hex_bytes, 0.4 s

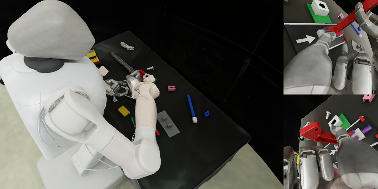R -10 799 741, 36 27 89, 92 2 -38, 40, tips -49 -72 200, -45 -121 199, -22 -78 97, -3 -80 91, 16 -85 80. L -99 860 722, 94 10 31, 30 8 -95, 32, tips -45 76 196, -43 117 196, -25 78 97, -3 80 93, 15 86 83. Camera 950, -1 79 61, 100 1 0

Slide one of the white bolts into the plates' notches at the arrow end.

8008007AC8068038068C9800800800800800800800800800800800800800800800800800800800800800A69800800800800800800800800800800800800800800800
